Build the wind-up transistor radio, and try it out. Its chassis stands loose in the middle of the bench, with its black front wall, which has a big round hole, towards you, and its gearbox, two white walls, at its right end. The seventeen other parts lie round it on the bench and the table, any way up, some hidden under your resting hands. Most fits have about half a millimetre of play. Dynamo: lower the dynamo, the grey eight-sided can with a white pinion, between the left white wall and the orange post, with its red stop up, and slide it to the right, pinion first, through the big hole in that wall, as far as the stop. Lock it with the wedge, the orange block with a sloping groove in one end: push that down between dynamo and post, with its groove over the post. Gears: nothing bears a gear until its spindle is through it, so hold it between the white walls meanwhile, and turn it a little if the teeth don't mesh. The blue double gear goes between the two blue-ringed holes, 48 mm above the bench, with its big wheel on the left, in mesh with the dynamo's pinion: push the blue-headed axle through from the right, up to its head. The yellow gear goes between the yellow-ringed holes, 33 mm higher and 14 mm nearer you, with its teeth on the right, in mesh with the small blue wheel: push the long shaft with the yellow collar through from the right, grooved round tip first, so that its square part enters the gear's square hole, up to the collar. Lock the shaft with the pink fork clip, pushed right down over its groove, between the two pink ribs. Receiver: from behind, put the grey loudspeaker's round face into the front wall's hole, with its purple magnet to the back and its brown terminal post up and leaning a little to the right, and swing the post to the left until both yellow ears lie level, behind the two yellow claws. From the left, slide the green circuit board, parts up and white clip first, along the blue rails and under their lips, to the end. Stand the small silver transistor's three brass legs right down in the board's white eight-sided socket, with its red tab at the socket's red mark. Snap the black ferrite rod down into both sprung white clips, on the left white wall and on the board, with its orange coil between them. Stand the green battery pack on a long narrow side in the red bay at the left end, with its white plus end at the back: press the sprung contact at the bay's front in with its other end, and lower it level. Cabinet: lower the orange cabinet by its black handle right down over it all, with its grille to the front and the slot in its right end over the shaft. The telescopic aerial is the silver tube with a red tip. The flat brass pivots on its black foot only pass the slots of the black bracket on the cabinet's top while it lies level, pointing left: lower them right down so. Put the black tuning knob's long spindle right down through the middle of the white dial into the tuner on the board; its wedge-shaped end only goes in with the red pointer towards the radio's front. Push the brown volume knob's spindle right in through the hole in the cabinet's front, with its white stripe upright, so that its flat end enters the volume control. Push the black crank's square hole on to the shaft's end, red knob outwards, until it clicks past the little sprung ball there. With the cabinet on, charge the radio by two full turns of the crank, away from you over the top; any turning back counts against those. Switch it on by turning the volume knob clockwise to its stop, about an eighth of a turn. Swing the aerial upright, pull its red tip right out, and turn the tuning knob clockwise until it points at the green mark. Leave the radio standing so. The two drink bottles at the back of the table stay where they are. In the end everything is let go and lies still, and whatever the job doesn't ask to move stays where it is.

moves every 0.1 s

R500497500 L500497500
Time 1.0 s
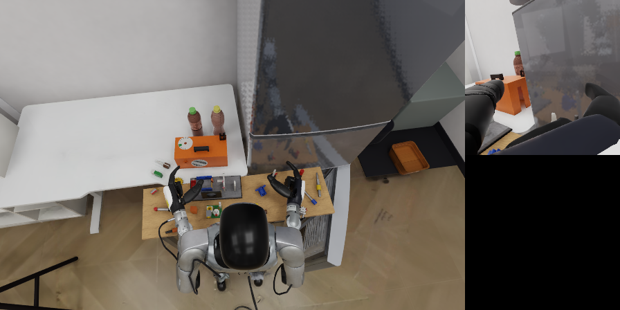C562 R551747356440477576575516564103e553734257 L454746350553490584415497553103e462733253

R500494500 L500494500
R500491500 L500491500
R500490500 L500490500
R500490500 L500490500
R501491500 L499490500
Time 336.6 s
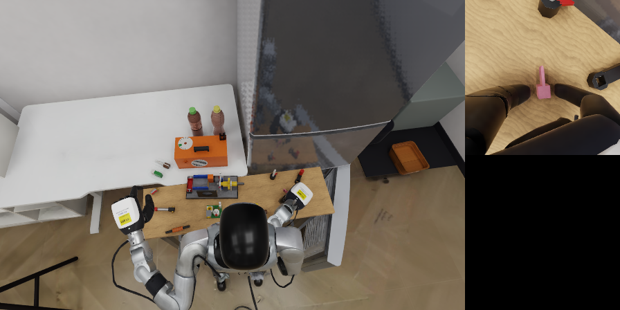C562 R564776341485592536573485567026e552738267 L419725324518550585450430552025e458719237

R500502501
hold
hold
hold
R499500500500500500478
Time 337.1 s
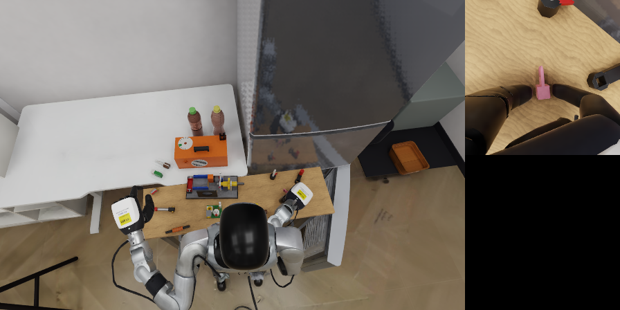C562 R564776341485592536573485567019e551738267 L419725324518550585450430552025e458719237

R500500500500500500478
R500500500500500500492
R500499501501500500492
R500499500501500499492
hold
hold
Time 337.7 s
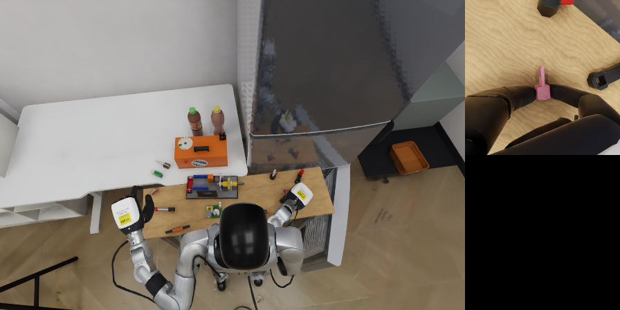C562 R565776341485592537573485567013e551738266 L419725324518550585450430552026e458719238

hold
hold
R500497500 L507489507503504499513
R500493500 L515478514505508498513
R500492500 L516476516505509498508
R501491500 L521474517507511498505
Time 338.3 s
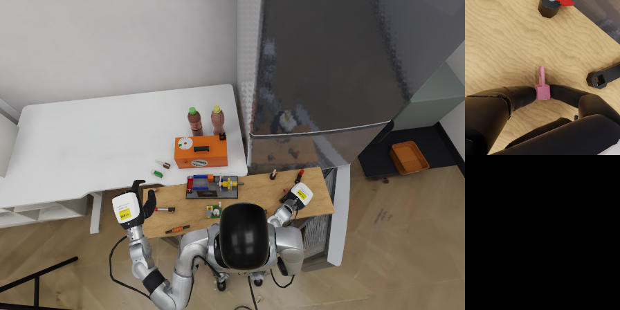C562 R564775341486592536573485567013e552738267 L422719328525546585453429553033e455718239

R501490501 L523474519508512498500
R501489501 L525473520508513498500
R499485503 L530475520508515499500
R497482505502498500492 L532476519509516499500
R497482506502497500492 L529480516508515500500
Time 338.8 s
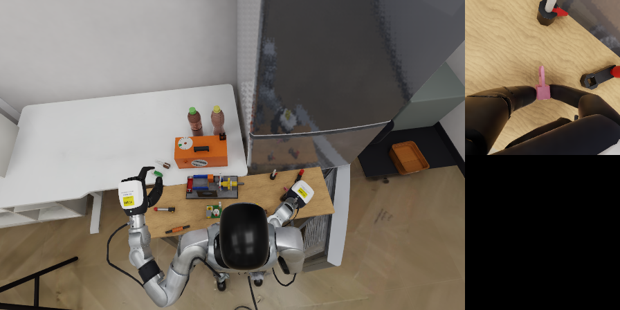C562 R564770342485592537572484568013e553738268 L432708337543536583463423552034e448719245

R493477510504494500492 L530479516509517500500
R488470516506491500492 L534477517510519501500
R482467521508488500492 L535477515510519501500
R479468523509487500492 L532481511509517502500
R479472521508487500492 L526484508508514502500
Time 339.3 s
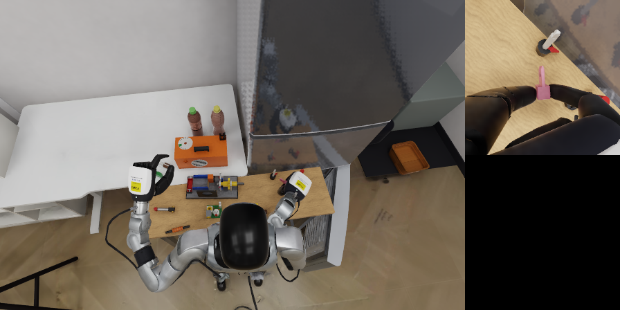C562 R559759348480588542563478575013e556738271 L444700343560528575478416549034e441720254

R476475521509486500492 L527483506509515503500
R472478521510485501492 L529481505509516504500
R476483517508488502492 L524484504508513504500
R475482517509488502492 L525483502508514505500
R474480518510487503492 L528481501510515507500
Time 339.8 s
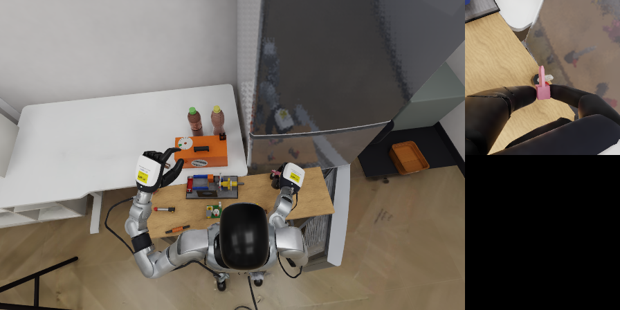C562 R550751355471583549549469581013e558737274 L454693346573524564493409542034e436720263

R470479517511486503492 L532479500511517510500
R470479516511486503492 L531481498511517511500
R472478514511487503492 L529484497510516513500
R472478513511487504492 L527486496510515513500
R475478511511488504492 L524487495510513514500
